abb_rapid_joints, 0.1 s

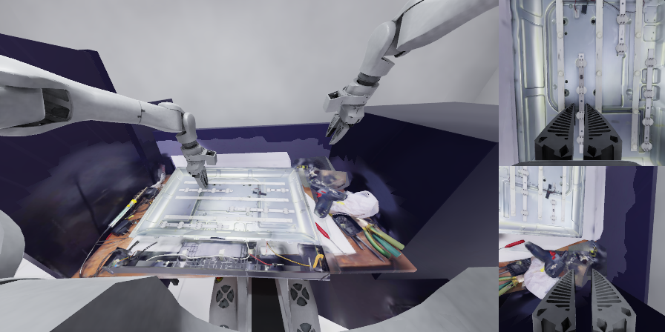R joints 74 -41 -162 -98 50 -19 48, 365 -335 345, 44 0 -90, 90 -1 44, 38. L joints -33 46 132 -92 -31 29 -57, 343 271 129, 16 0 -99, -98 8 -16, 23. Base. Camera -236 26 565, 87 2 -50, -1 -100 -5
T_ROB_R: MoveAbsJ [74.0,-40.8,-161.8,-97.6,49.6,-19.1,48.4], vmax, fine, tool0;
T_ROB_R: g_MoveTo 38.3;
T_ROB_L: MoveAbsJ [-33.1,45.7,131.9,-92.0,-31.0,29.2,-56.6], vmax, fine, tool0;
T_ROB_L: g_MoveTo 22.9;
Set_base [0.0,0.0,0.0];

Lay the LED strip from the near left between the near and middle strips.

T_ROB_R: g_MoveTo 39.3;
T_ROB_L: MoveAbsJ [-35.7,46.4,131.9,-93.3,-31.0,29.8,-58.3], vmax, fine, tool0;
T_ROB_L: g_MoveTo 23.5;
Set_base [-0.1,0.1,0.0];
